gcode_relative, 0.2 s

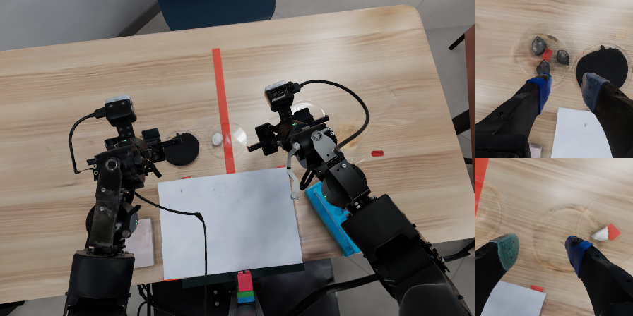R 381 -97 72, 49 13 -86, 28 -96 1, 41. L 360 181 105, 46 7 -89, 14 -99 -1, 28. Camera 150 15 748, 24 -3 -97, -11 -99 0

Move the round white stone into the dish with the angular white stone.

T1 G91 G1 X-5.1 Y14.8 Z-1.5 A0.3 B-0.5 C-0.3 S42.8
T2 G91 G1 X0.5 Y-0.5 Z1.3 A0.0 B-0.2 C0.0 S27.2
